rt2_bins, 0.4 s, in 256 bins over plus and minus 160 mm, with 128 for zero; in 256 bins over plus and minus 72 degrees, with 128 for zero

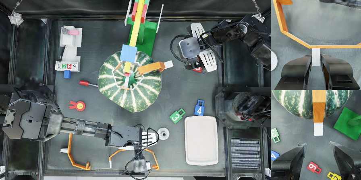R 161 -158 252, -15 48 -86, 95 32 2, 46. L -163 -13 43, -33 -3 -94, -14 99 2, 14. Camera 0 -2 853, 9 0 -100, 1 -100 0

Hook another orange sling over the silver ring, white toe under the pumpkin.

0 128 128 128 128 128 128 64 128 128 128 128 128 128 255
